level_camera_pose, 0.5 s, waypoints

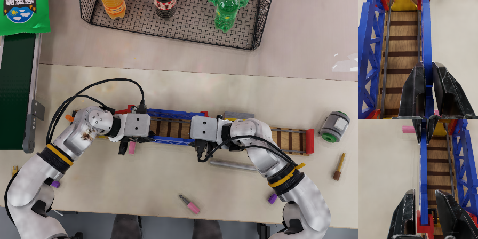R 30 751 155, -69 72 6, 9 0 100, 21. L -69 781 165, 72 69 -7, -10 -1 -100, 8. Camera 850, 0 97 26, 100 0 0
R508688289431572506509500600021 L483695291572569493490499400008

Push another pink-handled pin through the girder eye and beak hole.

R507690270419557513518503598030 L483696291571570492491499400000
